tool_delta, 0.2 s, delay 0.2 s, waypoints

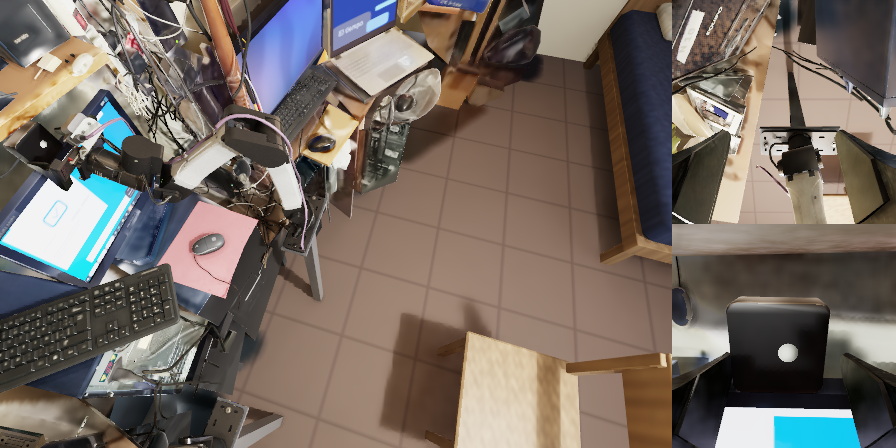R -594 504 443, -85 -50 17, 20 -2 98, 87. L -471 580 -112, -44 89 13, 29 0 96, 87. Camera 885, 0 89 47, 100 0 0

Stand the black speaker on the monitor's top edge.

R532502473500501502501 L500500500
